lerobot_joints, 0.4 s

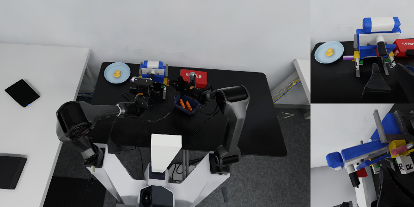R joints 15 118 -49 -43 -53 107, 417 -65 182, 62 72 -30, -20 -23 -95, 0. L joints -55 92 -46 -91 -41 58, 335 66 252, 85 -9 -52, -11 -99 -1, 35. Camera -150 14 988, 46 1 -89, 5 -100 2
{"right_j1.pos": 15.1, "right_j2.pos": 118.5, "right_j3.pos": -48.5, "right_j4.pos": -43.4, "right_j5.pos": -53.5, "right_j6.pos": 107.4, "right_grip.pos": 0, "left_j1.pos": -54.5, "left_j2.pos": 92.2, "left_j3.pos": -46.3, "left_j4.pos": -90.6, "left_j5.pos": -40.9, "left_j6.pos": 58.4, "left_grip.pos": 35}

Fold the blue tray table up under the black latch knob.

{"right_j1.pos": 13.6, "right_j2.pos": 115.1, "right_j3.pos": -43.8, "right_j4.pos": -47.7, "right_j5.pos": -55.1, "right_j6.pos": 107.5, "right_grip.pos": 0, "left_j1.pos": -54.3, "left_j2.pos": 91.4, "left_j3.pos": -45.6, "left_j4.pos": -91.0, "left_j5.pos": -40.8, "left_j6.pos": 58.2, "left_grip.pos": 36}
